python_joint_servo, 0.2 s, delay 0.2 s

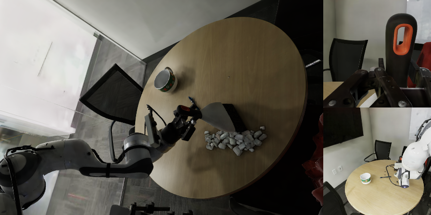R joints 44 71 -38 -115 -86 115 -2, 562 -221 197, 43 -88 18, -90 -44 0, 39. Camera 282 -629 757, 38 67 -64, 12 -72 -68
arm.servo_j([0.776, 1.245, -0.661, -2.012, -1.498, 2.009, -0.039])
arm.gripper.move(0.039)

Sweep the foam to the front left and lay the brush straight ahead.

arm.servo_j([0.902, 1.093, -0.559, -2.128, -1.399, 1.935, -0.100])
arm.gripper.move(0.000)
